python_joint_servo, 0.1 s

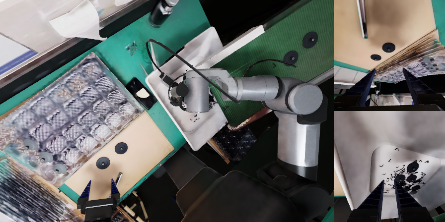R joints -86 -52 88 -89 -92 80 -49, 348 -213 107, -12 -13 -98, 27 -96 10, 29. L joints 15 32 24 -133 62 91 -54, 262 291 126, 32 -30 -90, 68 74 0, 81. Camera 540 26 753, -32 -21 -93, -54 -76 36
right.servo_j([-1.494, -0.914, 1.544, -1.548, -1.607, 1.389, -0.856])
right.gripper.move(0.029)
left.servo_j([0.268, 0.560, 0.418, -2.330, 1.074, 1.590, -0.950])
left.gripper.move(0.081)

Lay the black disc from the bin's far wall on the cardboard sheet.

right.servo_j([-1.469, -0.909, 1.595, -1.555, -1.519, 1.376, -1.073])
right.gripper.move(0.030)
left.gripper.move(0.082)
